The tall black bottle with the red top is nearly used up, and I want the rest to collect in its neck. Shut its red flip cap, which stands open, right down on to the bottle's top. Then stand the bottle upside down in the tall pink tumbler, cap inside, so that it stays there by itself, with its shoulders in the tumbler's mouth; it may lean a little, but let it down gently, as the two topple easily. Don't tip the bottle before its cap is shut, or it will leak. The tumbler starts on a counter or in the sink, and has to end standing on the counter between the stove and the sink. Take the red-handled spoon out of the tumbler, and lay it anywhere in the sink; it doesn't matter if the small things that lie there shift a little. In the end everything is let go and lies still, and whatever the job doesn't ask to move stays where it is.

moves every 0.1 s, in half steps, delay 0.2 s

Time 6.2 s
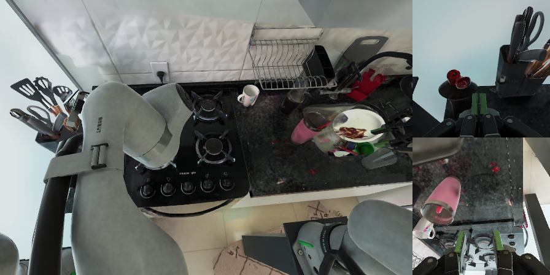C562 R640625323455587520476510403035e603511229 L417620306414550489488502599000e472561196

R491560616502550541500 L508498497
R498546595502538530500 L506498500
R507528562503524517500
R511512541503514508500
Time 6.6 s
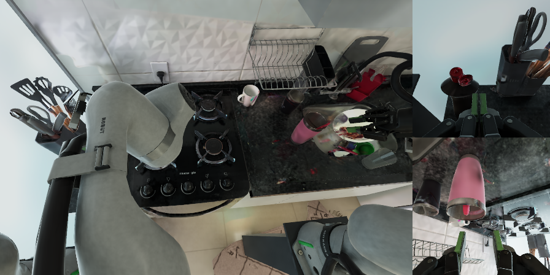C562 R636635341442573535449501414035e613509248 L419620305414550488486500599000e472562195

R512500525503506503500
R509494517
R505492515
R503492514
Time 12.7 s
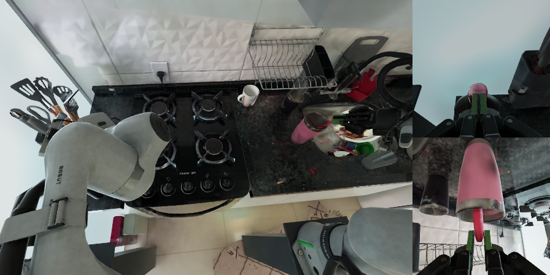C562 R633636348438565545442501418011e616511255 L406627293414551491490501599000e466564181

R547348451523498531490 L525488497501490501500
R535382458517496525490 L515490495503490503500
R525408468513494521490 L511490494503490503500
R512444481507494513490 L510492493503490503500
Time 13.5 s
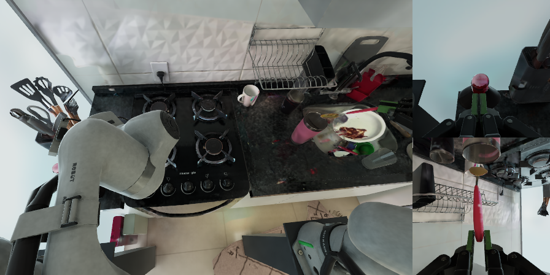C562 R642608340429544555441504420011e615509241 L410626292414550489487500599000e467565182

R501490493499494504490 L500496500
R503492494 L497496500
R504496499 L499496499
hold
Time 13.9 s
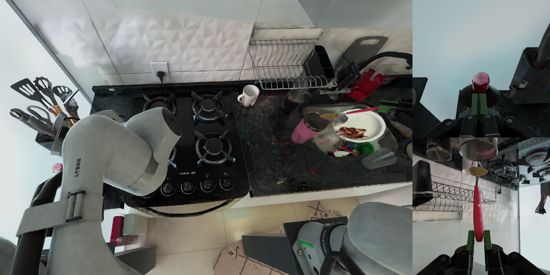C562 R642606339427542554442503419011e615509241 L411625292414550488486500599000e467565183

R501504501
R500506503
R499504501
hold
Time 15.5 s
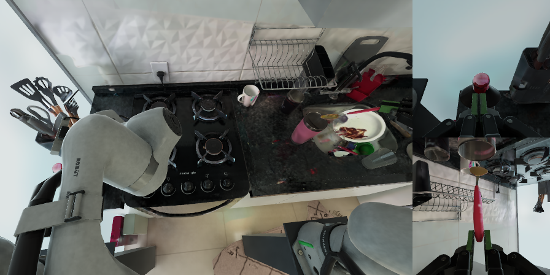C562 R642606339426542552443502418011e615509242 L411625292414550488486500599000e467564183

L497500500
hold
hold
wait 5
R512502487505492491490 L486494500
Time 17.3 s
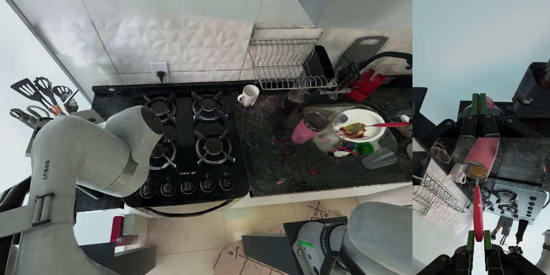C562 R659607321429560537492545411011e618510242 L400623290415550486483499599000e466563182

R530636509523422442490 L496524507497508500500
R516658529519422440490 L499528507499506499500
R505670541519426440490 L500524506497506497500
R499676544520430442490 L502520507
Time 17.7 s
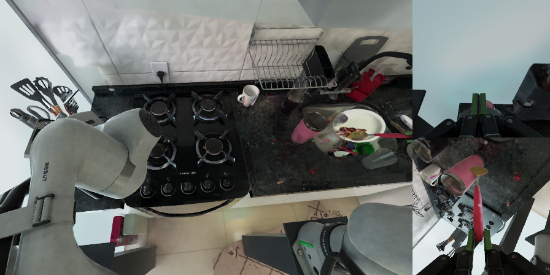C562 R664623319438576521539553425011e620511249 L399624290414549486484499599000e466563182

R501668548523438444490 L502518507
R504660548526442447490 L502516507
R508650555532452453490 L500516508
R511642561534458455490 L500516508
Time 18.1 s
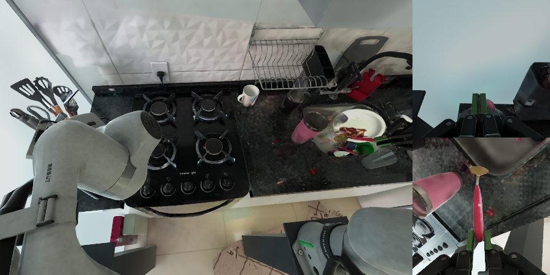C562 R664646327457590512575543450011e620512260 L399625290414548486484500599000e466564182

R517636563536464460490 L500514506
R520632563537468461490 L500514506
R524630565537472464490 L500512506
R527628565537474464490 L501512504
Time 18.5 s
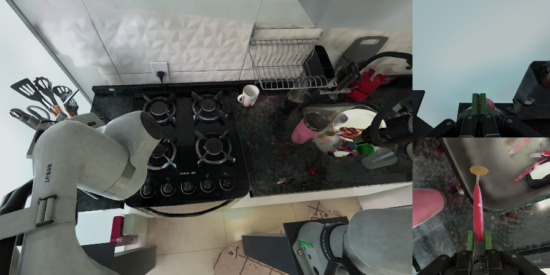C562 R664664338473593525591533474011e621517273 L399625290414549487485500599000e466564182

R532622567535476467490 L501512504
R532596553526482475490 L501512504
R534598557526484475490 L501512504
R534602566531482474490 L501512504
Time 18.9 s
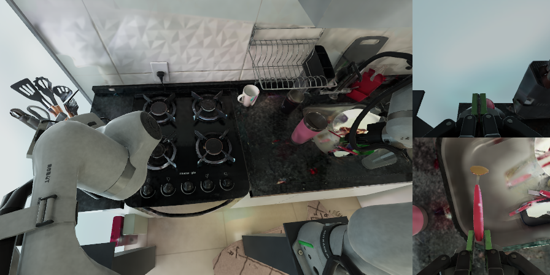C562 R665679347483590541597522491011e625525286 L399625290414549487486500599000e466564182

R533612576538480470490 L501512504
R527624576535480472490 L501512504
R524630573532480475490 L501512504
R520630560518486481490 L501512504
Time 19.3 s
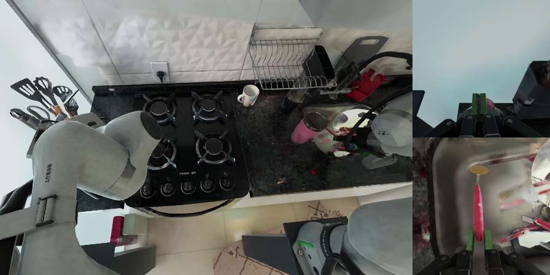C562 R668690356491583554600509503011e630535296 L399625290414549487486500599000e466564182

R518626548505492486490 L501512504
R513610538497496492490e492604572 L501512504
R505596532494498494490e477592564 L501512504
R500570523494498497490 L501512504
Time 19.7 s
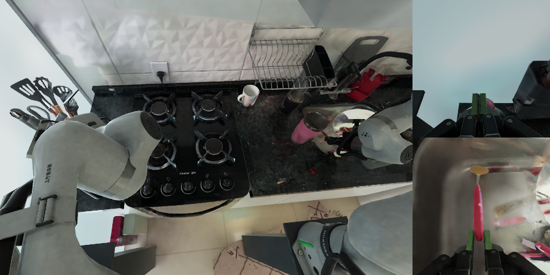C562 R670705362493581559600501510011e633548306 L399625290414549487486500599000e466564182

R499550516 L501512504
R502534507 L501512504
R504528499 L501512504
R504526496499506501490 L501512504
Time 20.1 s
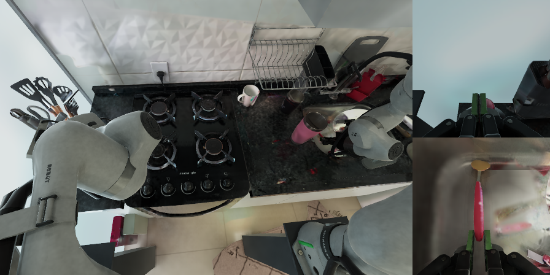C562 R670711366494582557599499512011e631554311 L399625290414549487486500599000e466564182

R501524496499506501490 L501512504
R499524496 L501512504
R497518497 L501512504
R497512500 L501512504
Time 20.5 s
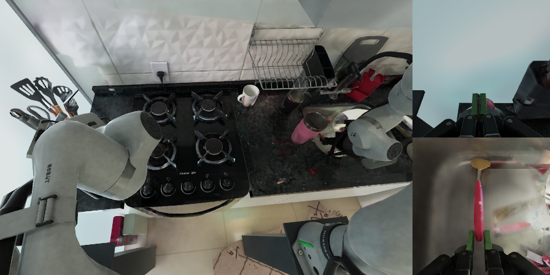C562 R671713365495582557599499511011e631556312 L399625290414549487486500599000e466564182

R499504501 L501512504
L501512504
R497496503 L501512504
R499494501 L501512504
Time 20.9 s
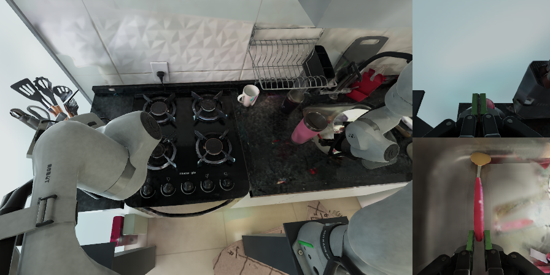C562 R671715365495582557600500510011e631557312 L399625290414549487486500599000e466564182

R499494501 L501512504
R499494501 L501512504
R499494501 L501512504
R500494500 L501512504
R500494500 L501512504
R500494500 L501512504
R500494500501500501540 L501490504500500497540
R500494500501500501540 L501468504500500497540
R500494500501500501540 L499432516497516492540
R499494499501500501540e483498506 L496400524493530487540
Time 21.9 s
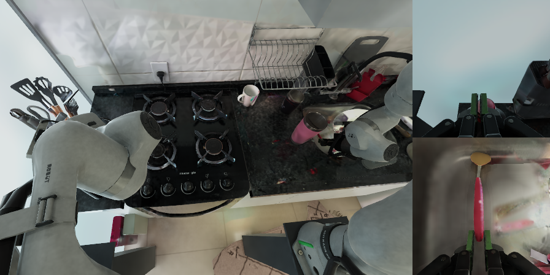C562 R670715365495582557600500510020e631557313 L399625290414549487486500599012e465563181

R496472490509498505540e486480495 L494386538485554480540
R494452480514496508540 L490390545481570476540
R479416455517500514540 L491404544478582474540
R468386436520502519531 L494414541477588472536
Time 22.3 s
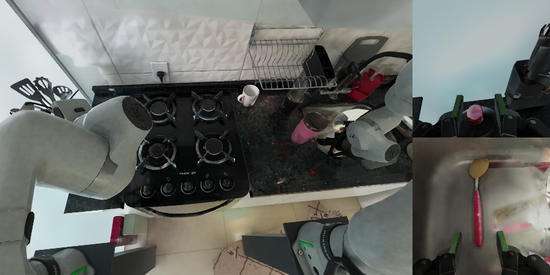C562 R671712366493580560600501510054e630555311 L400612297419558502507506600049e459559175

R450358413516510524523 L504422537478590474527
R439342399512516528514e481348384 L509426534478592474517
R426332390509518531505e469340362 L516428532480592475508
R413328389509516531500 L520428531480594475500
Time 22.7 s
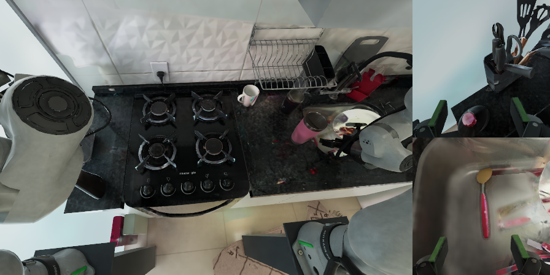C562 R668698357489574566599510505085e629543303 L401600303436572528551511585086e443553165

R389336393509508534500 L520428531483592475500
R369342399512498537500 L523428531483592475500
R343362413516482538500 L522436529484584476500
R327378426519470538500 L520440528484576479500
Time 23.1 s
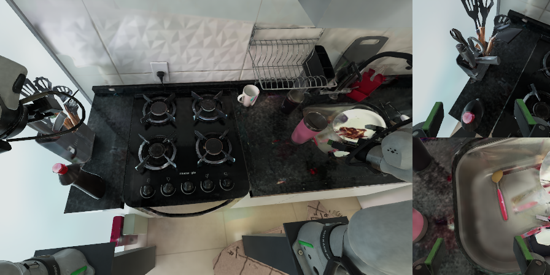C562 R655677342482570569597526499085e625524285 L404590307466582545585507552085e426546159

R312404441523456536500 L516446527487560485500
R307426453525446535500 L512450525491546489500
R304444461525438532500 L506462520494530494500
R304458467525434532500 L502470513496518499500
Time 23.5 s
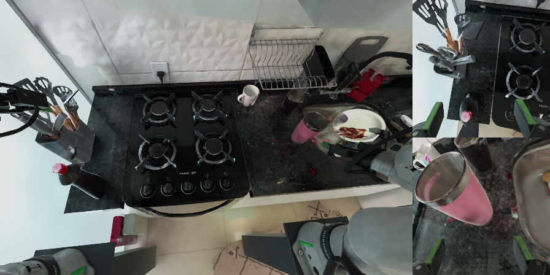C562 R628662334455556570588543522085e621515269 L407585310490588547598499521085e413540159

R303468471525430529500 L500474508497510500500
R301478473525426529500 L499476504
R301488470523426525500 L497476503
R303494468522428524500 L497476503
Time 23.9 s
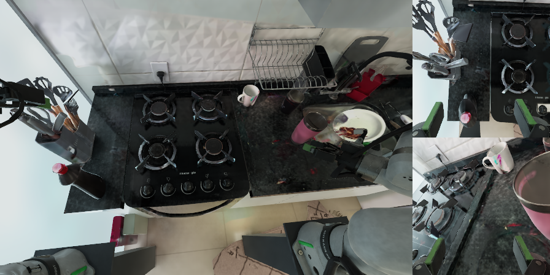C562 R597653329426536557566552554085e619515270 L408584311494588546599499515085e409537161

R306500466523432519500 L497480500
R307502464523436517500 L497486497
R308506460521442512500 L499494496
R308508460521448509500 L499500496
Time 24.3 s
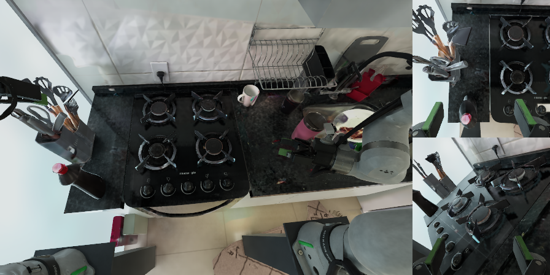C562 R567650323407521531537551577085e614518279 L407581312495588547599498513085e409536162

R308508457523456505500
R305508454523460502500
R307510450523464500500
R308514449523464497500
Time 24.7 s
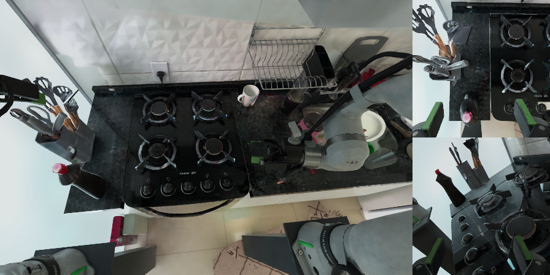C562 R538648316401514509515544588085e604521285 L407581312495589546599499513085e408536162

R308518449523466494500
R307520450523466494500
R305520451523466494500
R304520450523466494500e405532509
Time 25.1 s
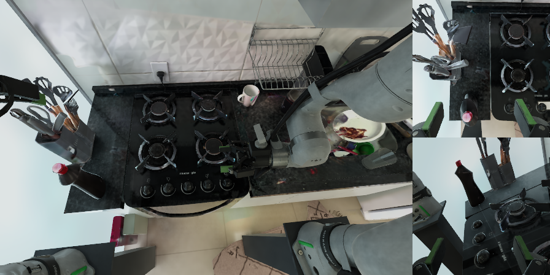C562 R509647306401514493498535593085e592522285 L407581312495589546599499513085e408536162

R302522452523466494500e403538509 Le511504500
R300522452523468494500 Le511504500
R297526457523470497500
R296526464521472498500
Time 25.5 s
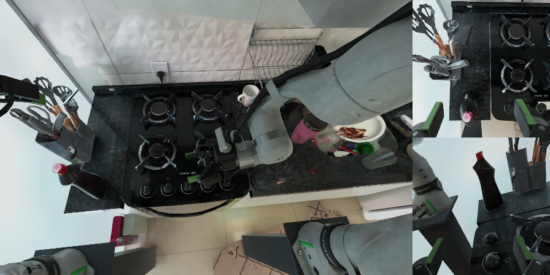C562 R481647297404517477482526595085e579525284 L407581312495589546599499513085e409536162

R296532484520476502500
R295538500519480507500
R297546521516484512500
R300554535516488515500e386638540
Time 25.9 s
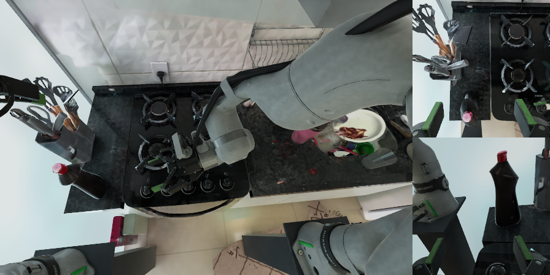C562 R453645290408518465468515593085e567532285 L407581312495589546599499513085e409536162

R318560545514490517500e392642535
R335564547514492517500
R369560541513494512500
R396552536512496511500
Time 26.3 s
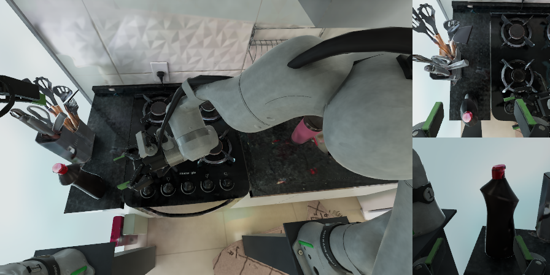C562 R427647293408511462462506592085e555546289 L407581312495589546599499513085e410536162

R431544528509496505500
R459536522507498501500
R478530515506498500500
R487526510
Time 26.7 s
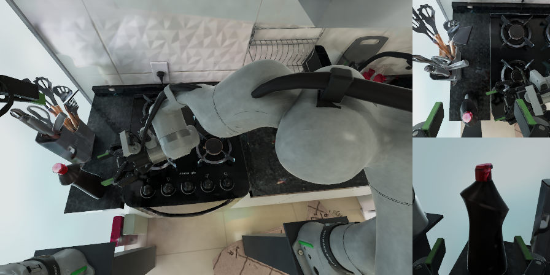C562 R415651296408507461461502592085e548556290 L407581312495588546599499513085e410536162

R490524507506498497500
R492522506506498497500
R493522504
R494516503
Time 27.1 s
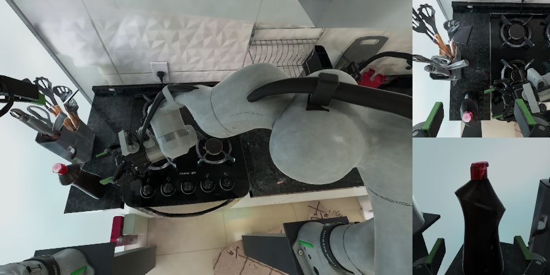C562 R414652297408507460460500592085e547559291 L407581312495589546599499513085e410536162

R497510503
R499504501
hold
hold
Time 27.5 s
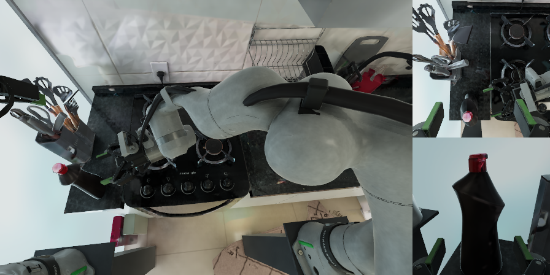C562 R414654298409509460460499592085e546560291 L407581312495589546599499513085e410536162

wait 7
R490510493
R476522488
R453540480
R430556474
R417556473
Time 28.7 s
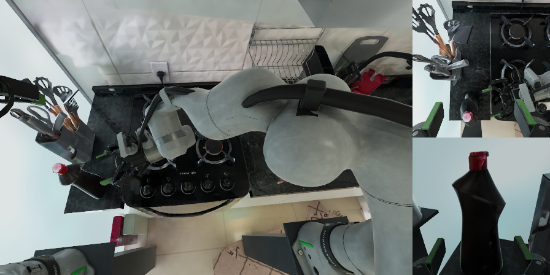C562 R412656296409510460460499591085e544563290 L407581312495589546599499513085e410536162

R410552475
R418538482
R428526492
R449516504497504503500e474550478
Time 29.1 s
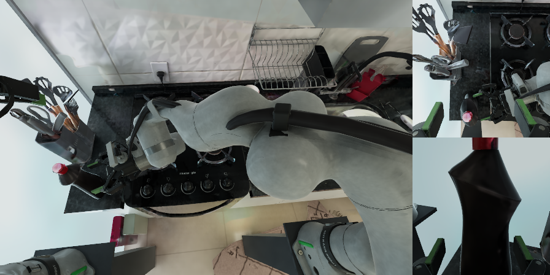C562 R402662290410511458458499591085e539570287 L407581312495589546599499513085e410536162

R468510511497504503500e483536483
R480508512497504503500
R487506510497504503500
R490504510496504504500
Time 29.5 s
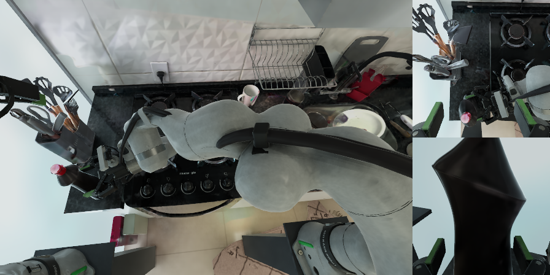C562 R397664289410511458458499591085e536576284 L407581312495589546599499513085e410536162

R492504511496504504500
R495504509497504503500
R496502504
hold
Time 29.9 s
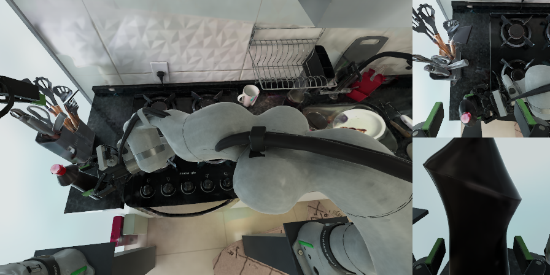C562 R396664290409510460460500592085e535577284 L407581312495589546599499513085e410536162

R500496497
R500496497
R501496499
hold
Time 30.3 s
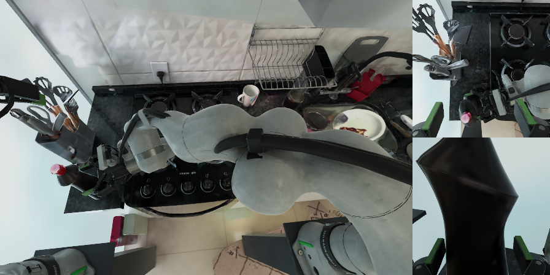C562 R395665290409509460460501592085e535578284 L407581312495589546599499513085e410536162

hold
hold
R504498496501500501460
R505498491501500501460
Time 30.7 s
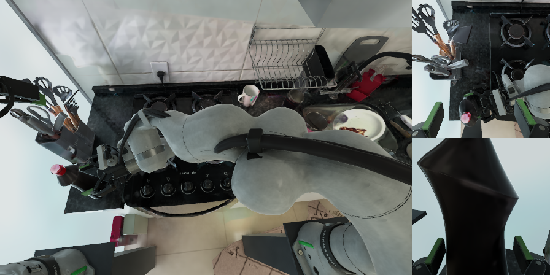C562 R395664290409509460460500592085e535578284 L407581312495589546599499513085e410536162

R505500491501500501460
R507500493500500500460
R507500493500500500460
R507500493500500500460
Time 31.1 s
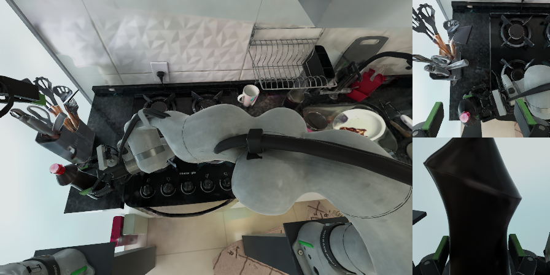C562 R395664290409509460460500592074e535578284 L407581312495589546599499513085e410536162

R507476493494502497490
R507452493489506495490
R544426501464512491490
R579402510445518486490
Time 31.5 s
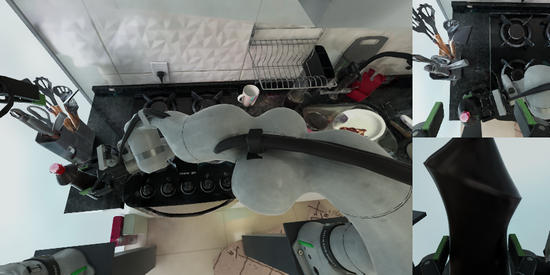C562 R395664290408508461461502592074e536576284 L407581312495589546599499513085e410536162

R629394522423520482490
R669394529412522482490
R696400527406522482490
R707406521403522482490
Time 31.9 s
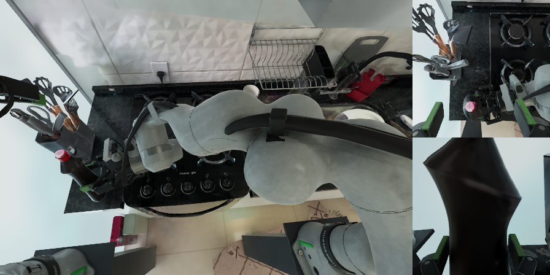C562 R405656294405504469472533590074e543565288 L407581312495589546599499513085e410536162

R707408513403522482490
R704406507406520485490
R700404506412518488490
R697404506415516490490e622362451
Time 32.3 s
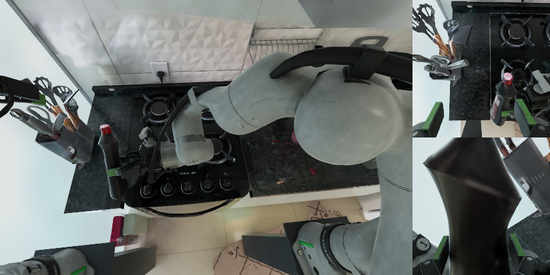C562 R432648302402500482488574566074e558548295 L407581312495589546599499513085e410536162

R694406512422516494490e616370437
R693406513428516497490
R688408518436514500490
R687410522442514503490
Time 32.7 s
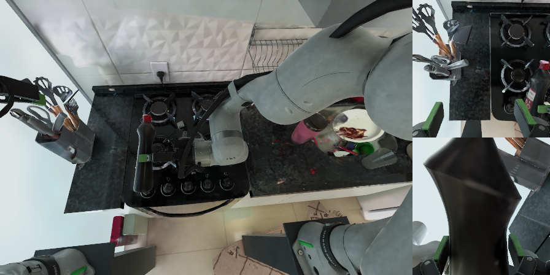C562 R459640307400498493496594533074e574534293 L407581312495589546599499513085e410536162

R686412523448512505490
R686414520449510507490
R681416519451508508490
R679418519452508509490
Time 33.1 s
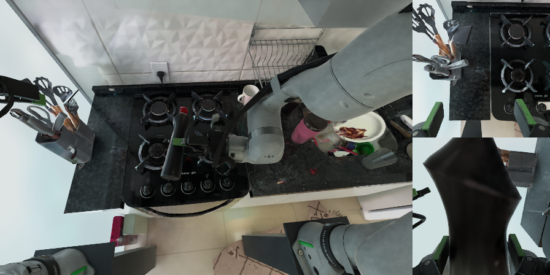C562 R485632316400496505496600506074e587524285 L407581312495589546599499513085e410536162

R676420519452508509490
R674420518452508509490
R673422519452508509490
R670422519452508509490
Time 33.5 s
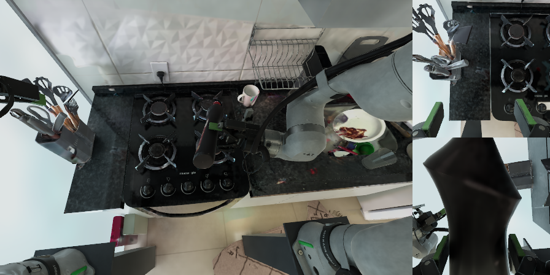C562 R512625324401493514491598483074e597517276 L407581312495588546599499513085e410536162

R667422519452508509490
R665424522452508509490
R663430524449510512490
R663436527447510515490
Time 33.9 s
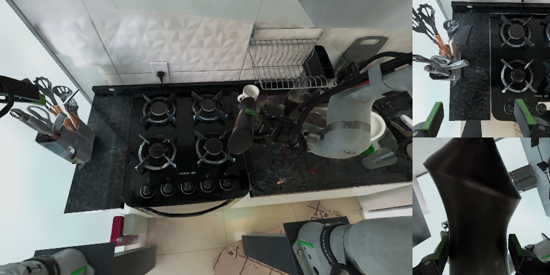C562 R538617331403493524485591462074e605512266 L407581312495588546599499513085e410536162

R663446529442510522490
R662454534438512527490
R662466545434512534490
R662474551429512540490
